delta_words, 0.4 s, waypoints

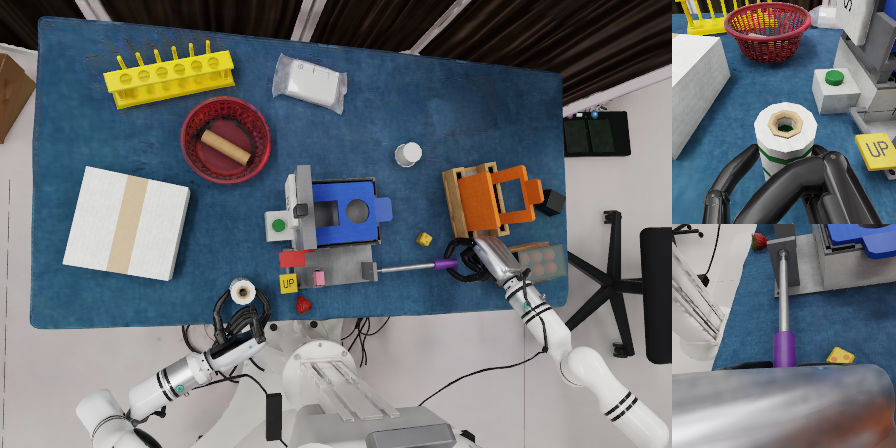R 483 885 -25, -76 63 -16, -8 17 98, 19, tips -9 99 114, -28 116 144, -26 72 85, -38 80 64, -56 81 57. L 44 885 -79, 0 50 86, 100 0 0, 44, tips 25 92 117, 48 134 138, 41 79 83, 54 82 67, 68 86 54. Camera 949, 25 97 6, 97 -25 0

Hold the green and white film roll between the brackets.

R right 0 tipaway 0 close 19t500500501i500499500 L right 1 up 1 tipaway 0 close 24i500500500m500500500l500500500
